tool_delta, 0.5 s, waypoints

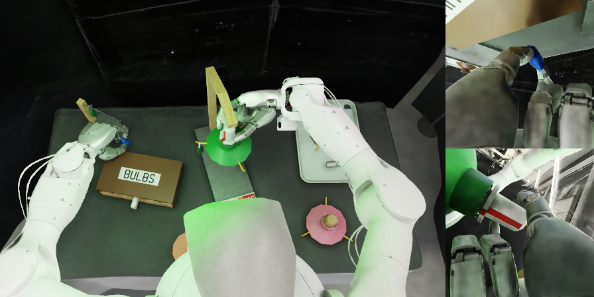R 20 843 411, -61 31 -73, 71 -20 -68, 46, tips -52 -67 200, -49 -123 200, -26 -78 97, -6 -80 91, 13 -86 81. L -310 1071 491, 33 91 26, -6 -26 96, 14, tips -42 85 192, -43 108 193, -25 79 97, -4 81 92, 15 86 82. Camera 1169, 0 92 40, 100 0 0

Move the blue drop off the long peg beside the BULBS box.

R500501499500500500502t500499500i500501500m500500500l500500500 L506483497502445447486t500500500m500500500l500500500
